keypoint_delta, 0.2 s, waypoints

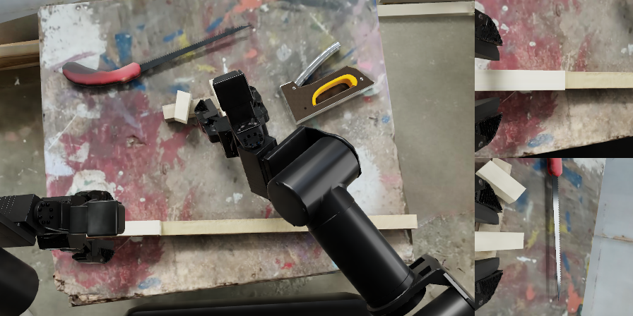R -28 975 312, -27 71 66, 93 0 38, 41. L -223 969 73, 31 95 1, 3 0 -100, 45. Camera 1018, 0 98 20, 100 0 0

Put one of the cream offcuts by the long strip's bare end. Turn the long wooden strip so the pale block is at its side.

R501469500538501514462501484 L500502499499500545502501455
